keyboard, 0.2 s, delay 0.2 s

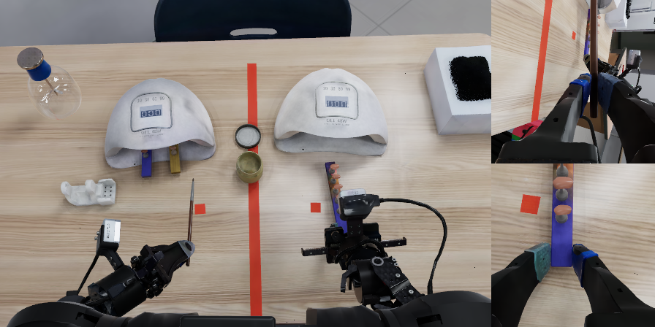R 151 833 249, -6 79 61, 100 -1 10, 17. L -105 724 186, 69 40 60, 41 -90 14, 6. Camera 867, -2 91 41, 100 3 0

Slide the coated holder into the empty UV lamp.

R> d5 w4 e3 x17 L> x6
